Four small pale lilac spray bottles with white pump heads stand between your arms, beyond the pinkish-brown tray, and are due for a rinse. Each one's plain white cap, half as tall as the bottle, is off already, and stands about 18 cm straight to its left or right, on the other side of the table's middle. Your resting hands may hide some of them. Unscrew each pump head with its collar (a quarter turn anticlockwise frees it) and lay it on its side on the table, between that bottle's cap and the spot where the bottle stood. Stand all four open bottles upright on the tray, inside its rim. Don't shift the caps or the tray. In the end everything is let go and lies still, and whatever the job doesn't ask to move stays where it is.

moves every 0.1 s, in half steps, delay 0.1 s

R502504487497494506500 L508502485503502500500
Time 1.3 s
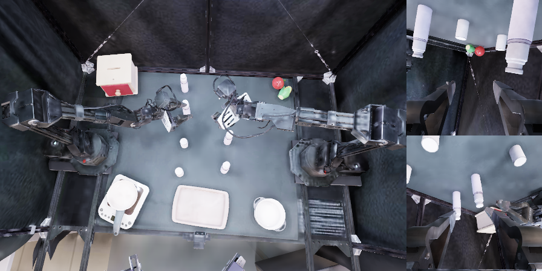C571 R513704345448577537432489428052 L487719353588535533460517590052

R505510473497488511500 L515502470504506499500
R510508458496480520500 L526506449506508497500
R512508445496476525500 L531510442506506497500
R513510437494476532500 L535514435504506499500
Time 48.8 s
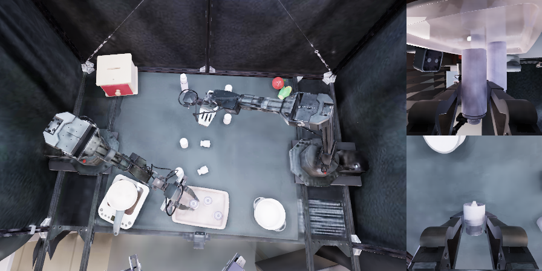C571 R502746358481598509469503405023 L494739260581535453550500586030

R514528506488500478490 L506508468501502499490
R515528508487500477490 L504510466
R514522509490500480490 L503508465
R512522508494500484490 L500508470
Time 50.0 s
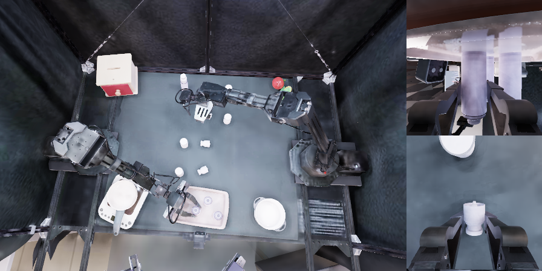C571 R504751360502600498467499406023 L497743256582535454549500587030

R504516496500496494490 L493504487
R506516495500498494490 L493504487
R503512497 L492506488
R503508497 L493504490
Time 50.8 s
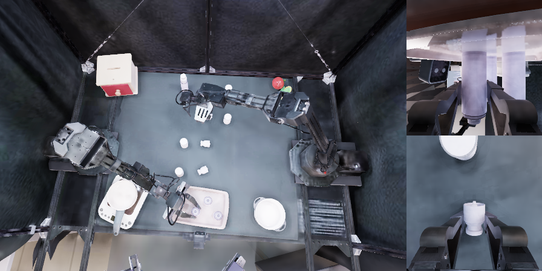C571 R505753360504600498468500405023 L496743255581535453550499586031

L499502499
L497502500
L497504500
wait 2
R500500500500500500514 L499502501501498501514
R501500501500500500511 L499502501501498501511
R499498501500500500509 L497502500501498501509
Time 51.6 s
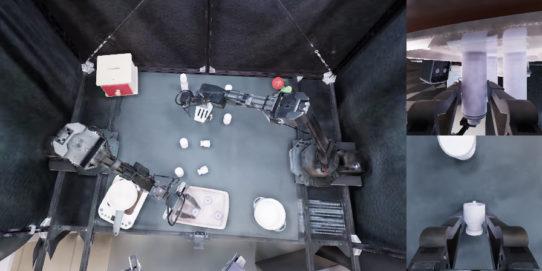C571 R505753360504600498468500405032 L495745254580537453551499586040

L505490506
L508490509
L507492507
R499484501504500510518 L494486514497498497510
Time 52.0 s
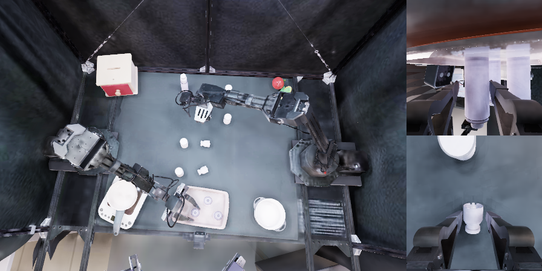C571 R505753360505600498468500405033 L495745253580537453551499586041

R496470501508498520518 L481482520499498499510
R496444501510500532511 L466472528499498499506
R496424501512500540500 L456468532
R495426507514502542500 L458470549499496499500
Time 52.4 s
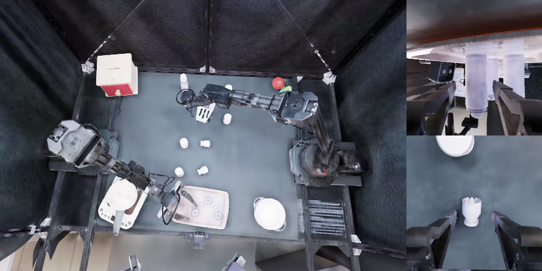C571 R503747359489599503469500405050 L489742257580537453551499586050

R496434517514504539500 L462472565499492499500
R498452524514508533500 L474478578500488500500
R496462525513508529500 L479480584500486500500
R499472520509506522500 L486488565499488501500
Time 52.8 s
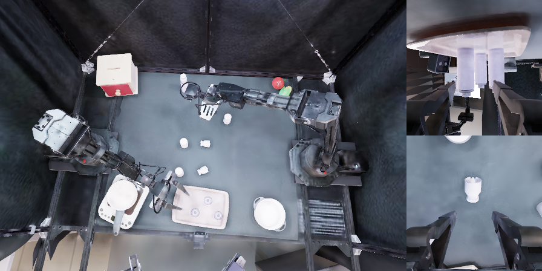C571 R501738362469594512467501406050 L483738269583537457547498588050

R501478521509508519500 L489492567499486501500
R498480521510508520500 L490494575499484501500
R498480524509508519500 L493494575499484501500
R498482524509508519500 L494496579499482501500
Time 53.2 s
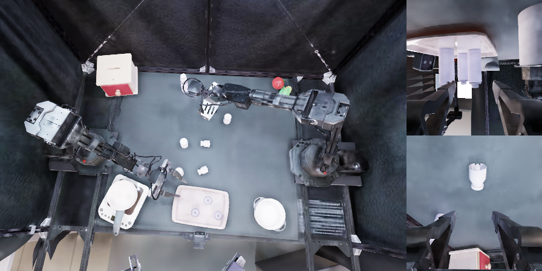C571 R499735364459589518465503407050 L481737280586537464539498592050

R497486527509508519500 L492498580499482501500
R497486527509508519500 L494498582497482503500
R497486527509510519500 L494498585497480503500
R497486527509510519500 L495498586499480501500
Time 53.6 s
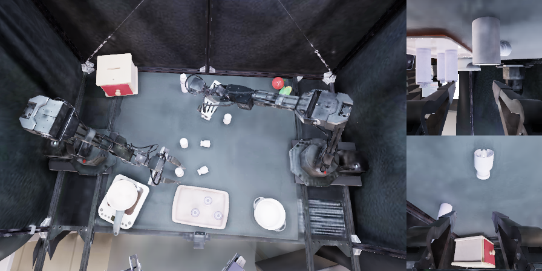C571 R497734368450583524461504408050 L480736294589538473530499595050

R497488527509508519500 L493502587500478503500
R499490528508508517500 L493504590499478501500
R499488528508508517500 L492504589499478501500
R500490530508508517500 L493504590499478501500
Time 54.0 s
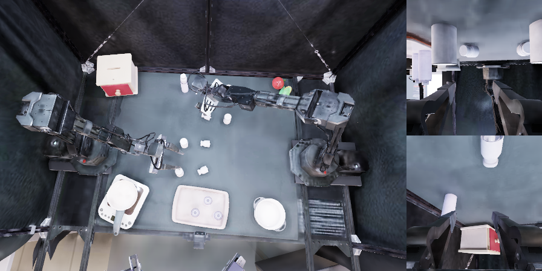C571 R495732372443576530457504410050 L479736309591538484518499598050

R503494521505506512500 L495502559499484501500
R502496520507506510500 L495504559499484501500
R502496523507506513500 L493504566497482503500
R499500525508506514500 L493504587497478500500
